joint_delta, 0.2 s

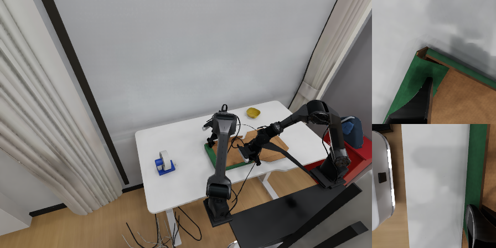R joints 52 121 -63 1 26 -38, 207 12 40, 5 14 -99, 100 2 6, 3. L joints -27 131 -87 11 49 -63, 394 137 47, 6 8 -99, 50 -87 -4, 90. Camera -323 530 961, 70 -20 -69, -28 -96 -1

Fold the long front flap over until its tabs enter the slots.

R500507504499505497497 L534492537433440585499
